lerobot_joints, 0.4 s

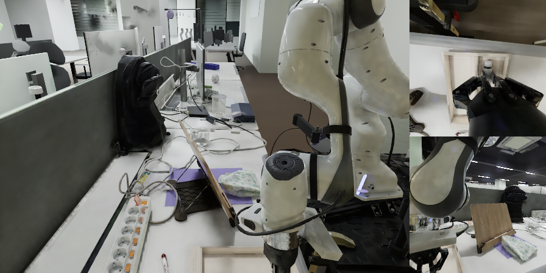R joints 17 35 26 -131 -29 155 63, 328 365 26, -10 -3 -99, -6 100 -3, 22. Camera 488 801 604, 4 -92 -40, -100 -5 0
{"j1.pos": 17.2, "j2.pos": 34.5, "j3.pos": 25.9, "j4.pos": -130.6, "j5.pos": -28.7, "j6.pos": 154.5, "j7.pos": 62.6, "grip.pos": 25}

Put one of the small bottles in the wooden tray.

{"j1.pos": 17.2, "j2.pos": 36.1, "j3.pos": 26.0, "j4.pos": -128.5, "j5.pos": -28.5, "j6.pos": 155.3, "j7.pos": 62.6, "grip.pos": 0}
